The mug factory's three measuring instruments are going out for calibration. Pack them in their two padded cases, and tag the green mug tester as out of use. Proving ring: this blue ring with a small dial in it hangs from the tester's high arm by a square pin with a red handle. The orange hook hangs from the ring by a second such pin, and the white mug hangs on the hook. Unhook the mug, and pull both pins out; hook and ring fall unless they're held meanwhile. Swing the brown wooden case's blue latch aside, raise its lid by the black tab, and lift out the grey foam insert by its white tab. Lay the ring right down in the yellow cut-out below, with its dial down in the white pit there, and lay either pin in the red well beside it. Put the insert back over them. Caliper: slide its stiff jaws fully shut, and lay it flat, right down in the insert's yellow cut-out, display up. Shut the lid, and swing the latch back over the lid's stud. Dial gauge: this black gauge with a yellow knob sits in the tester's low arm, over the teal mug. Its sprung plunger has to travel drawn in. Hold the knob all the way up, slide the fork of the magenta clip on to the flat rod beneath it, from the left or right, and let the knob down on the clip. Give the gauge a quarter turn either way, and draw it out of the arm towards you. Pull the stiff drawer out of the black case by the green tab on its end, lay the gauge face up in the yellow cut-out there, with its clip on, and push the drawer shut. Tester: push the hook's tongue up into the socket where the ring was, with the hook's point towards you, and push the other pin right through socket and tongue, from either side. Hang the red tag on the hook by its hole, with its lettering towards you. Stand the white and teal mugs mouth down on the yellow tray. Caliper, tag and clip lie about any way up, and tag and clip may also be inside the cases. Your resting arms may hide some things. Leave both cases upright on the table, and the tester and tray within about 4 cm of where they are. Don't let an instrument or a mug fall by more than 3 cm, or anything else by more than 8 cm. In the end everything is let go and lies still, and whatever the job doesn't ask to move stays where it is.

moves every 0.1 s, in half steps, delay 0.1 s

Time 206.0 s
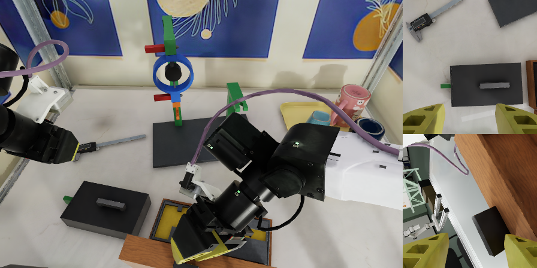C546 R491603283433561457552579531045 L432592331512589545596501473042

R498496502
R498494500
R498496500
R498494500
R498494500
R498496500
R498496500
R498496500
R498496500
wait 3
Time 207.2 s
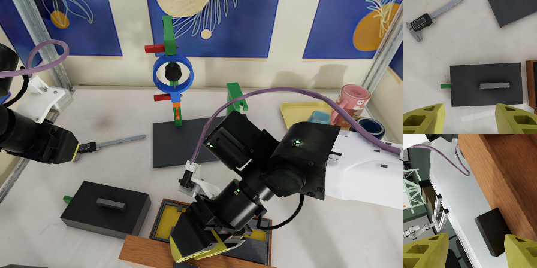C546 R491602284433561458552579532045 L432592331512589545596501473042

hold
R508496501
R516492503498498498500
R531478516500498498500
R546468527502498498500
R546486531509488489500
R540510521517476481500
R531536514522468472500
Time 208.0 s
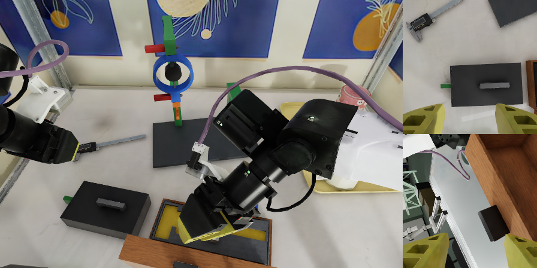C546 R494596289432562461550578538045 L432592331512589545596501473042

R531562518523468464500
R536568519525468460484
R536564521529466462484
R536560519531464462492
R535560517531464460500
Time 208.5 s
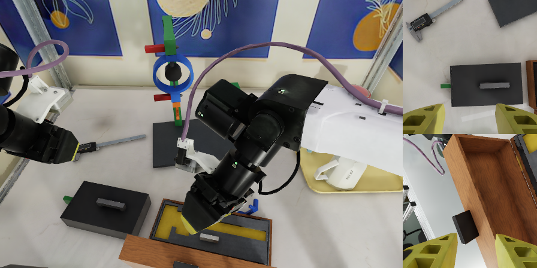C546 R495601295450579466550559564030 L432592331512589545596501473042

R536560519529464460500
R536562523529466458500
R538562525529466458500
R540560525531466458500
R540558525531466458500
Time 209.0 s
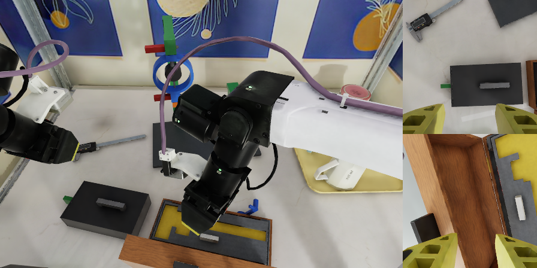C546 R496607300467591476544537582030 L432592331512589545596501473042

R540556527531466458500
R538556529531466458500
R538556531533466456500
R536556523523474462500
R533552516516482469500
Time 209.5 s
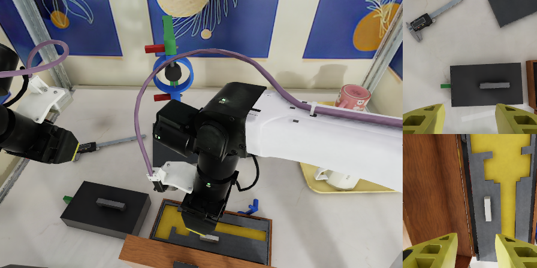C546 R498613304485599493530511595030 L432592331512589545596501473042

R531550512508488475500
R529552506504492478500
R526556502500492478500
R524556500501494480500
R524556500501494480500
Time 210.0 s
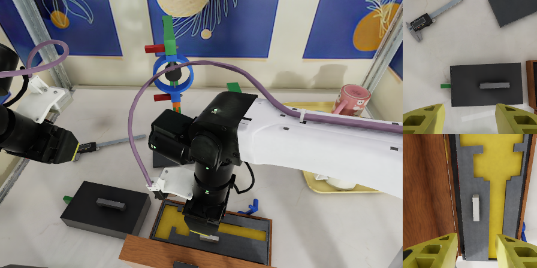C546 R499616306491600499525503597030 L432592331512589545596501473042

R524554498499494480500
R524546498499496480500
R524542498497496482500
R524540496497498482500
R526540496497498480500
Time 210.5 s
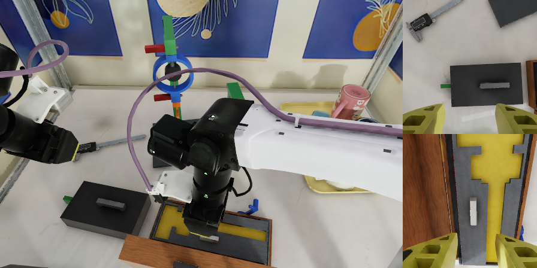C546 R499619306491600501524501597030 L432592331512589545596501473042

R526540496497498480500
R524534496497498484500
R516520497497498490500
R510504497
hold
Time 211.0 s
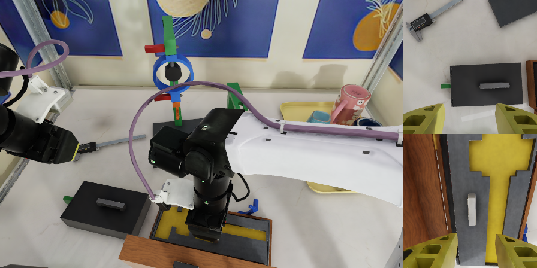C546 R502624306498600500523501597030 L432592331512589545596501473042

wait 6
R498516500
R492534501500500502500
R490534501
R486540501
R480536505503500508500
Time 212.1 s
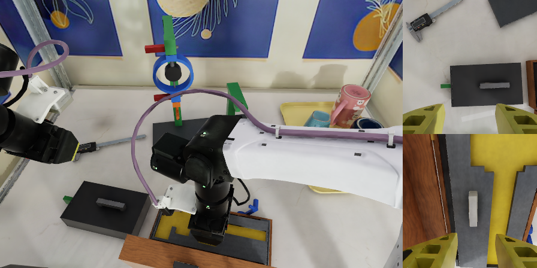C546 R503627305501600498523501597030 L432592331512589545596501473042

R480536503503500508500
R480526503503500508500
R480522503502500506500
R484520501502500506500
R488524499
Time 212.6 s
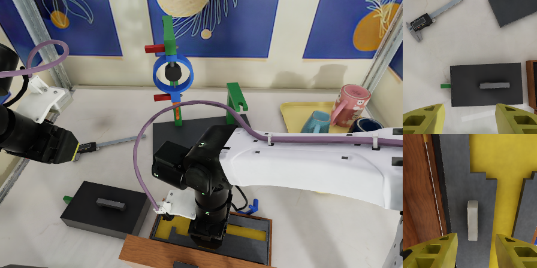C546 R503632305500600498522501597030 L432592331512589545596501473042

R490526499
R488524499500502504500
R486522501
R486518501
R486512501
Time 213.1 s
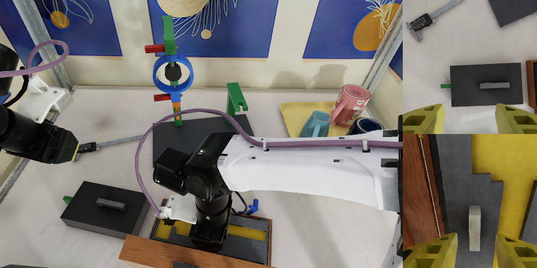C546 R503635305502600498522502597030 L432592331512589545596501473042

R486508501
R486506501
R486506501
R486506501
R488506501
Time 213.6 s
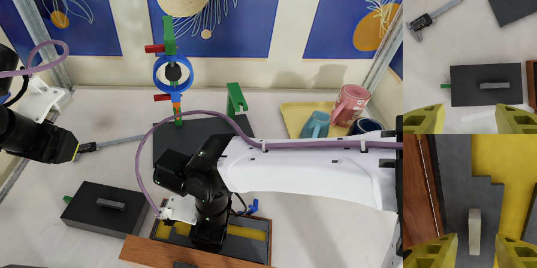C546 R503636305501600498522501598030 L432592331512589545596501473042

R494504500
R496502500
hold
hold
hold
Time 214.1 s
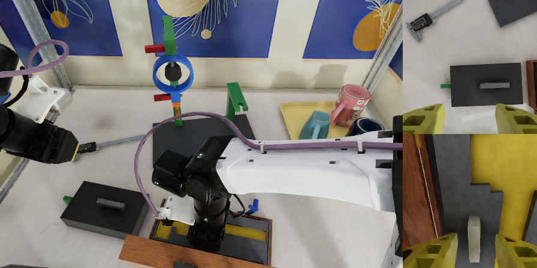C546 R502637305499600499523501597030 L432592331512589545596501473042

hold
R500500498500498498470
R500500498500498498470
R500500498500500498490
R500498500500500500492
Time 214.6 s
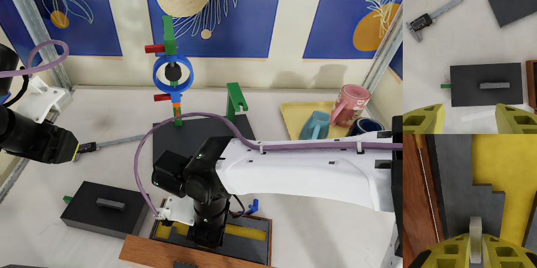C546 R502637305499600499523501597008 L432592331512589545596501473042

R500498500500500500492
R500498500500500500492
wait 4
R506484500500500498492
R510470497498500496492
R513446507498498496492
R517424517
R542426527496496502492
R568434531494494506492
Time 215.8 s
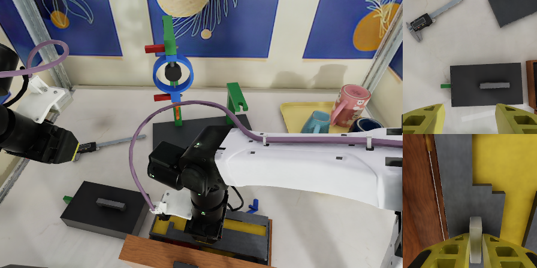C546 R501629307500600499522501598009 L432592331512589545596501473042

R574448525494496506492
R583458512495492510492
R588474500495488510492
R598486495493486511492
R599488505497486512492
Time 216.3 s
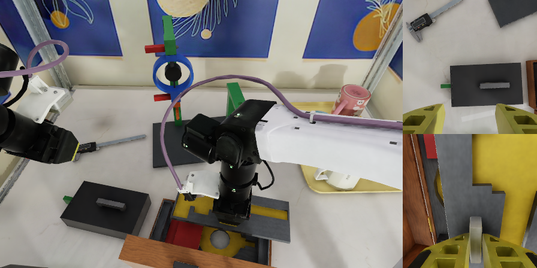C546 R515625311497600496522504598009 L432592331512589545596501473042

R595490505499486514492
R590492503501484514492
R586496504505484514492
R584502502507484512492
R582504502509486511492
